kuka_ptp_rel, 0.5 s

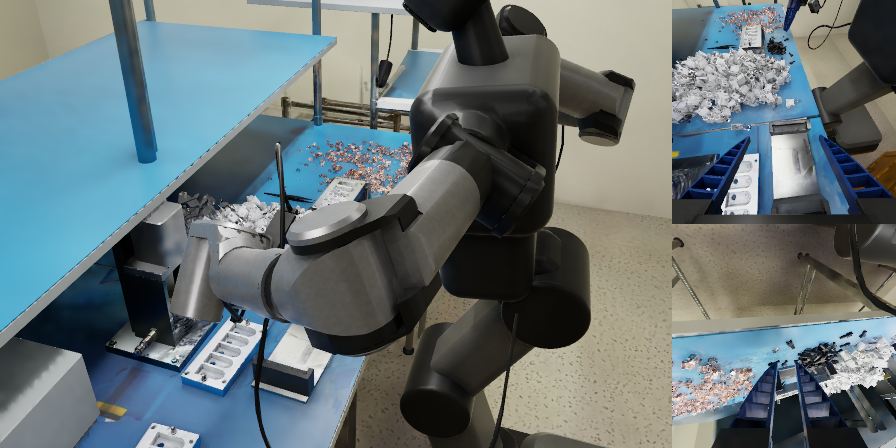R joints 53 -28 -35 -138 99 -64 -116, 161 -334 44, 47 30 -83, -15 95 27, 24. L joints -33 94 -47 -112 -41 -57 5, 254 182 124, -14 -75 -65, -99 15 3, 102. Camera -49 917 755, 26 -81 -54, -95 -30 0

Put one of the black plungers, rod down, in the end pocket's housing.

R: PTP_REL {A1 3.01, A2 0.17, A3 4.05, A4 -2.74, A5 5.21, A6 3.06, A7 -20.34}
L: PTP_REL {A1 10.37, A2 8.69, A3 0.51, A4 1.26, A5 10.26, A6 3.19, A7 16.40}
L: GRIP(102.1)
